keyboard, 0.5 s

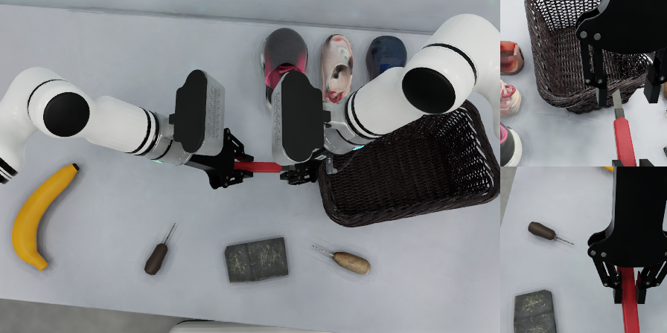R 40 689 192, -37 93 0, 0 0 100, 40. L -27 726 193, 59 81 0, -2 2 -100, 18. Camera 879, -2 97 26, 100 3 0

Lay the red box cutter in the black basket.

R> a10 f19 w1 e1 l1 L> x18
